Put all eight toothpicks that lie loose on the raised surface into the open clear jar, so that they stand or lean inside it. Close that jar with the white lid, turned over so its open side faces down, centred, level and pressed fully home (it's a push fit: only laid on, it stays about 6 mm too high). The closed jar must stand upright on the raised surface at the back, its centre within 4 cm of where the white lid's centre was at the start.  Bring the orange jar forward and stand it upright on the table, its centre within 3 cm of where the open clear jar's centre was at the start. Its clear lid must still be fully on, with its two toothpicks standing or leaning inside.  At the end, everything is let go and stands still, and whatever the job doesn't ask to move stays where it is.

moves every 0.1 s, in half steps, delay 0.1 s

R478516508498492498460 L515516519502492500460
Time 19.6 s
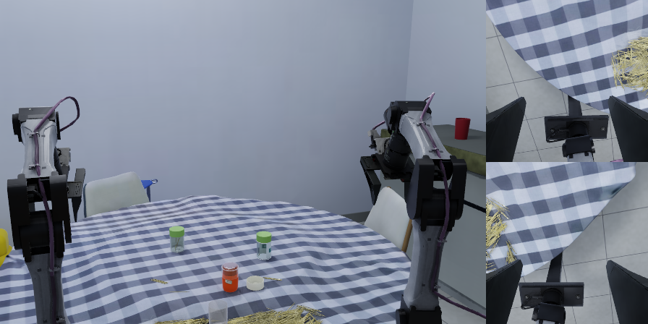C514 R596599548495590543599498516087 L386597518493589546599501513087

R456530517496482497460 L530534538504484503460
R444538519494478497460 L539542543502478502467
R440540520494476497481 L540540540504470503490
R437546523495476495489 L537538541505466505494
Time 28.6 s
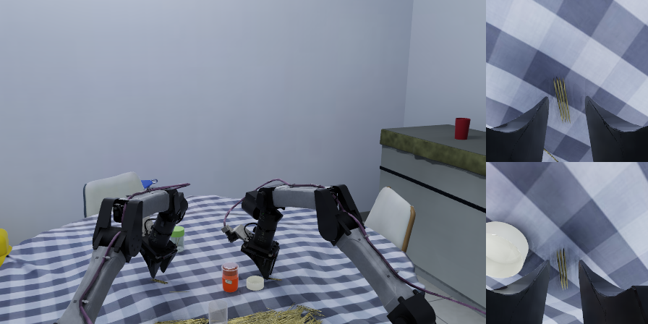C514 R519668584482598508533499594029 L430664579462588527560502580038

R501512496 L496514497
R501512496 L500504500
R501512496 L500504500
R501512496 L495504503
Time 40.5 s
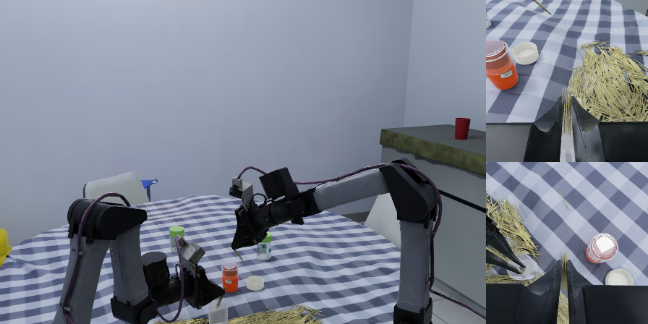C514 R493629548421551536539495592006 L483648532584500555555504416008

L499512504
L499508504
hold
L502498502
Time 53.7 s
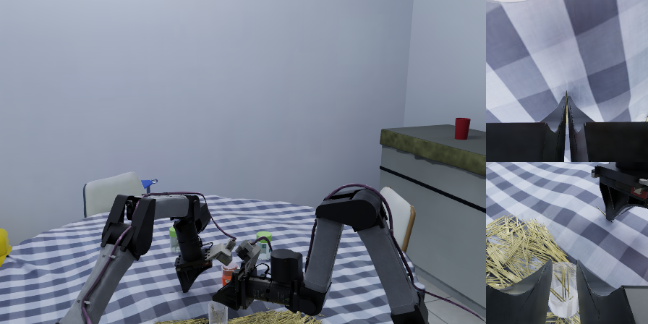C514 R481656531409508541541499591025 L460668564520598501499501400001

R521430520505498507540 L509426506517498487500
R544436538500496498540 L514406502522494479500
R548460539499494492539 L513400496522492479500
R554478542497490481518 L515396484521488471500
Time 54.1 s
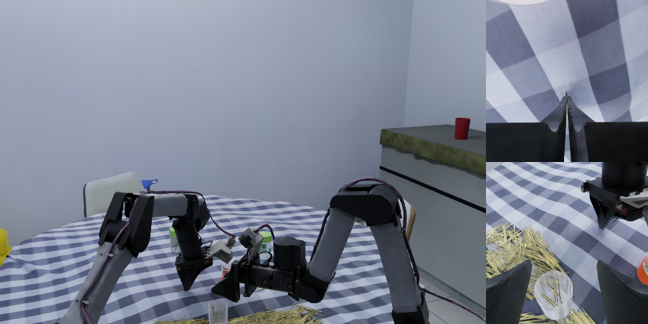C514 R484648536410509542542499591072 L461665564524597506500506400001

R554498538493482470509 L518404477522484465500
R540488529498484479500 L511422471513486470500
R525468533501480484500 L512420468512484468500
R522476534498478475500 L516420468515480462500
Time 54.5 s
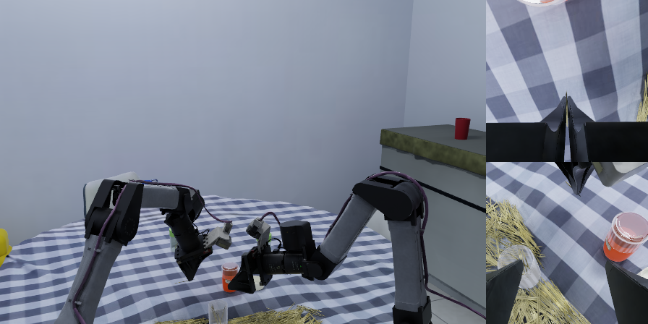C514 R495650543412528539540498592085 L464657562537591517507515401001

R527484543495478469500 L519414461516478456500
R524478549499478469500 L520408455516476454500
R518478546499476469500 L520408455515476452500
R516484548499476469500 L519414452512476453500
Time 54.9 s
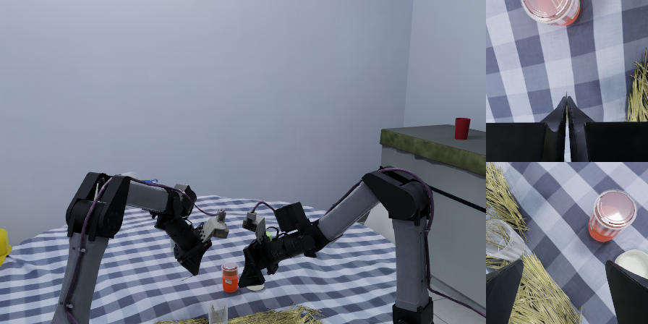C514 R501652550420552529532498595085 L468649558553579530520523405001

R515500551498476467500 L519420451510478453500
R517520552496478463500 L519422449510478453500
R517524552496478463500 L520424447510478453500
R517522556496478463500 L520426447510478453500
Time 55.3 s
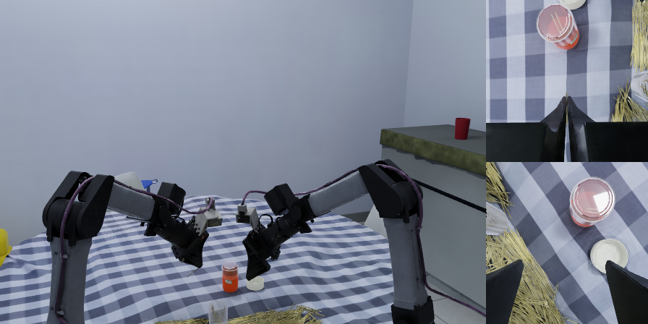C514 R506651557432571518523498597085 L470640553566561544536526410001

R520520560496480463500 L520432447508478455500
R521522565497482461500 L517440448508478455500
R525526565497482459500 L515448452508476455500
R525530567497484459500 L508456455508474457500
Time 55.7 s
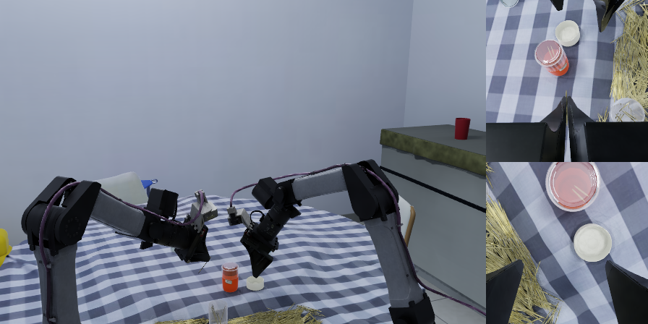C514 R510652564451587505513501599085 L475632546575539554549523416001

R517526552501488474500 L506468456506472456500
R510520536504492489500 L505476460508470457500
R509514518503496496500 L503494460506470456500
R506510511 L500506465505470458500
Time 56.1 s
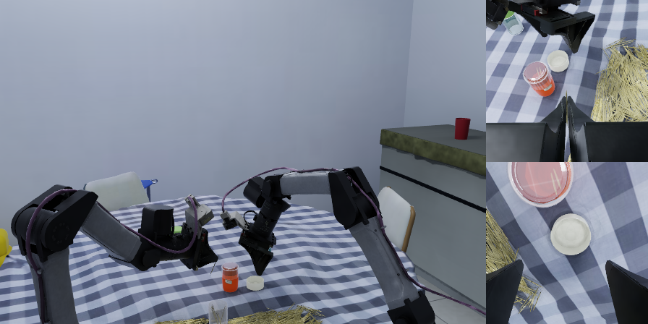C514 R512654571463593502507500600085 L480629538577515562560517422001

R506512509 L491512480499474471500
R505512507 L487532492493476483500
R505514505 L484526497497478485500
R504512501 L488520498498482487500
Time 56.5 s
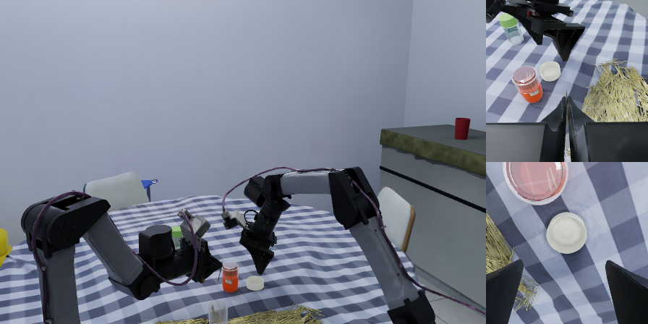C514 R512654572463593503506499600085 L482631533573500568567510427001

R500508500 L486522498497484491500
L488514500499484492500
L488510498499486492500
L488512498499486492500
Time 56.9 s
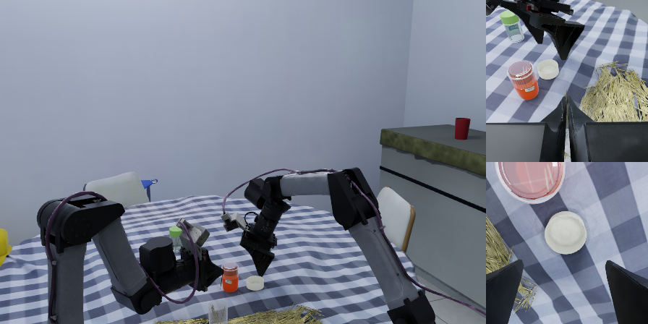C514 R513655572464593502507500600085 L482635532571497570570507429001

L488510498499488492500
L488508500499488494500
L485500503499490496500
L485494505501490496500
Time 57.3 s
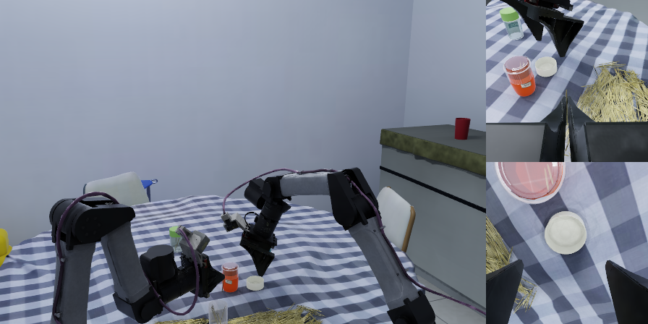C514 R513655572464593502507500600085 L483637531569495572572505431001

L485490503501492496500
L485492503501492496500
L485492503500492498500
L489490504501494496500
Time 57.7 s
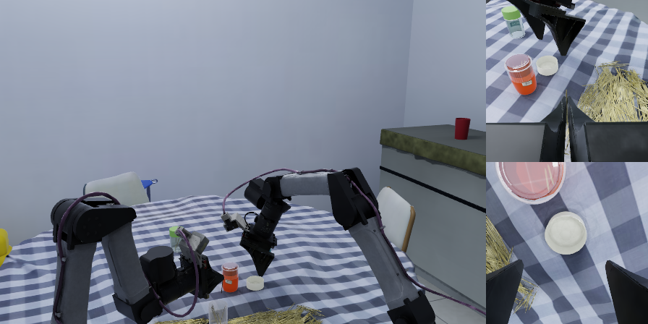C514 R513655572464593502506500600085 L482638531568495573573505432001

L493488503
L496488501
L498486502
L498486502
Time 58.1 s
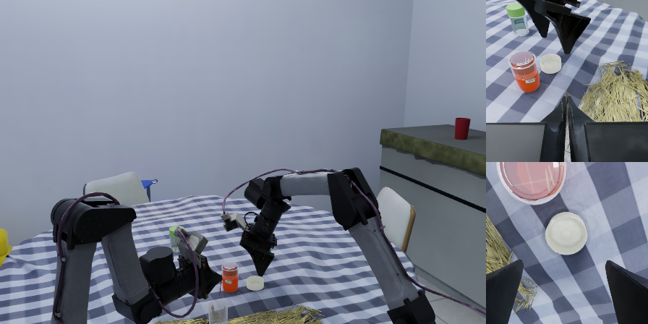C514 R512655572464593502506501600085 L481638531567495574575504433001

L498490500
L500496500
hold
hold
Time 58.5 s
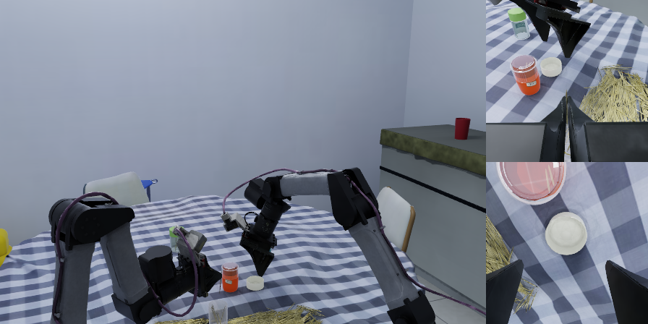C514 R512655572464593502506501600085 L481637531567494574575504434001

R492520501 L504520501495500505500
R486536502 L508538501492500509500
R486540502 L508542503492500509500
R493544493 L508552503490500510500
R495540491 L508552501490500512500
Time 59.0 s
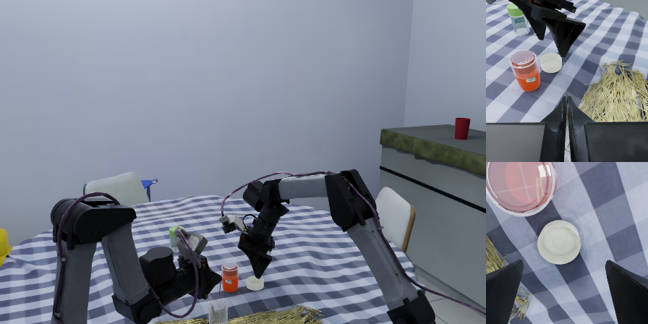C514 R511658574462593503506499600085 L481639531566496575575504434001

R498538487497502495500 L508548501490500510500
R501534484495502495500 L510538502492500509500
R501534482495502495500 L508536501493500507500
R499532484495500495500 L508534501495500507500
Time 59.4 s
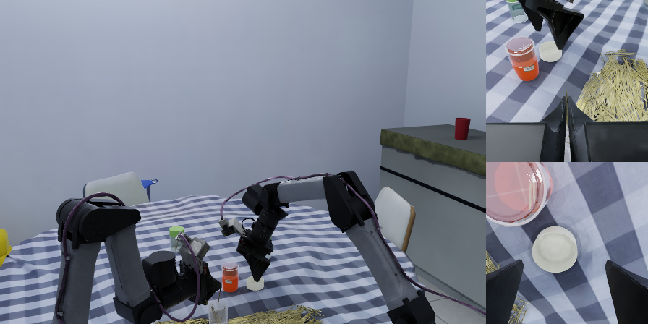C514 R510661575462592504507499600085 L481644531566501575575504434001

R499534482495500495500 L508536501493500507500
R499534482497500495500 L508536501493500507500
R497532481 L508534501495502507500
R500528480495500495500 L508532501495502507500
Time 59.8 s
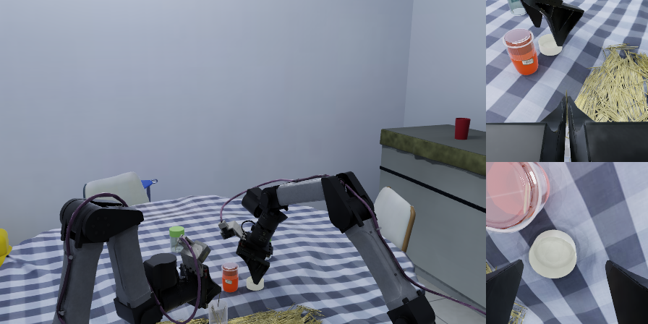C514 R510663575462592504507499600085 L481647531566504575575504434001

R500524480495500495500 L510524502495502505500
R499522482497500495500 L510518502
R499520482497500495500 L510518502
R499520482497500495500 L510516502
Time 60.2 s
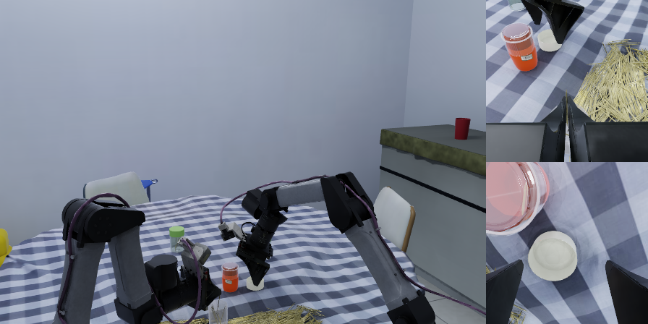C514 R510664575462592504508499600085 L481648531566505575575504434001

R500520480497500495500 L510518502
R501514484 L510512502
R501506492 L508506501
L504500501
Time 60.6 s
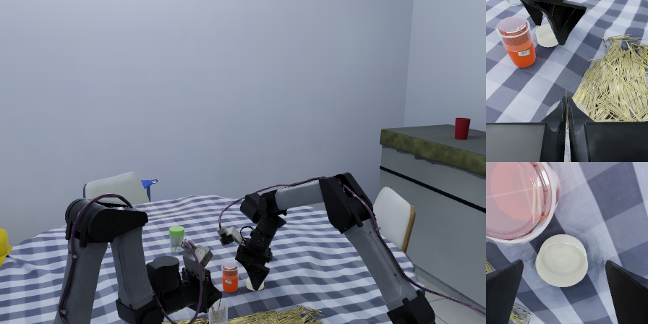C514 R509667573463593502507501600085 L481650532566507575575504434001

hold
hold
hold
hold
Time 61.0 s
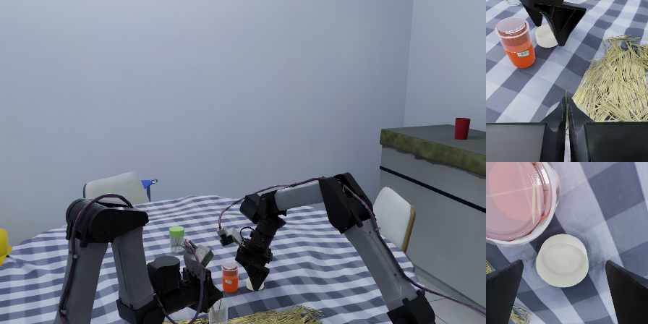C514 R510667573464593502508501600085 L482650532566507575575504434001

hold
L500500500500500500524
L500500500500500500524
L500500500500500500516
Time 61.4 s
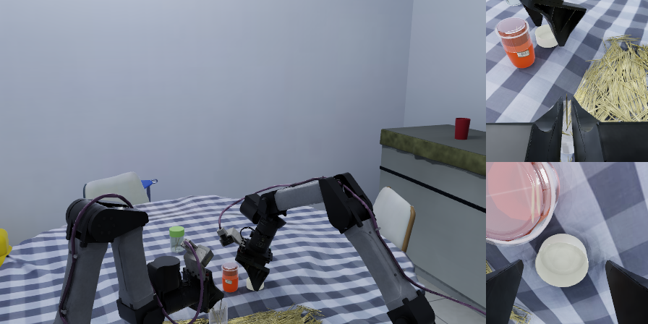C514 R510667573464593502508500600085 L482650532566507575575504434016

hold
hold
hold
L502470500507500495506
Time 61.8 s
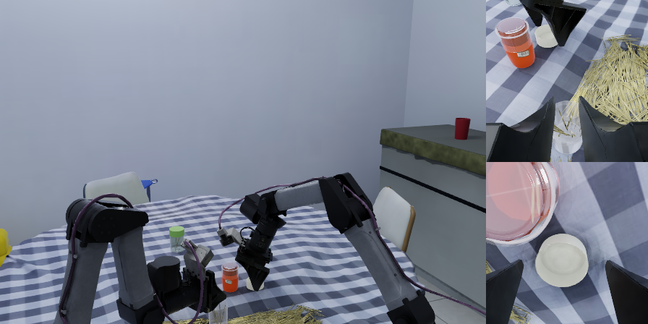C514 R510667573464593502508500600085 L482650532566507575575504434024

L502438502512500488506
L502436502514500488500
R500498500500498500460 L501434506500502480540
R500498500500498500460 L500446510482506475540
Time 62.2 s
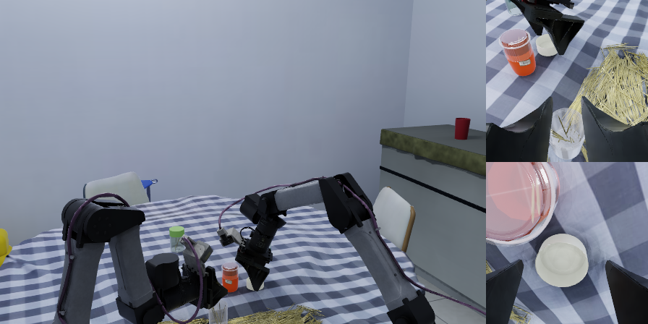C514 R510667573464593502508500600076 L482646532566504575575503433038

R498468500507500507460 L502444511471510468540
R498436498511500516460 L504436513468512462518
R498434498511500516460 L505444505477512468511
R507422485513504529460 L506446503476512465500
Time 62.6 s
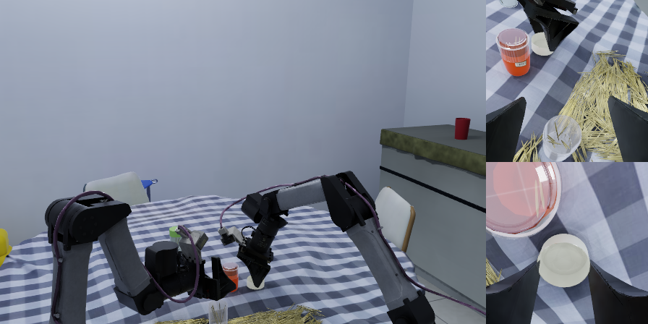C514 R510665572462592505508498600048 L482643534569508572573485433087

R515424472511506541460 L506450503471514467500
R525426450506508546490 L505444507466514462500
R525424450503508549490 L505436507465516459500
R517428448502510549490 L505436505463516459500
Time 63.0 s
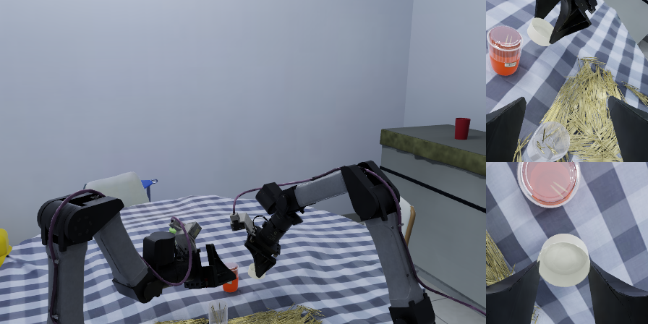C514 R511655568444582516511489599048 L483640536573511568566464435087

R509434447499508551490 L506436503463518459500
R502440445499508551490 L506436501463518459500
R500442445498508548490 L504438501462518461500
R496442444496508548490 L504442501460518460500
